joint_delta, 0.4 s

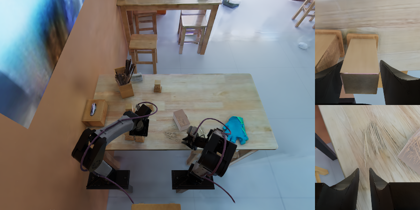R joints -33 87 31 -54 -66 -111, 198 -188 49, 37 85 -38, 91 -41 -2, 16. L joints -35 92 58 -45 -7 -29, 234 73 52, 24 -1 -97, -9 -100 -1, 55. Camera -126 -45 990, 52 1 -86, 0 -100 -1

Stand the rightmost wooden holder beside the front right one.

R500500500500500500499 L501490586408499500499
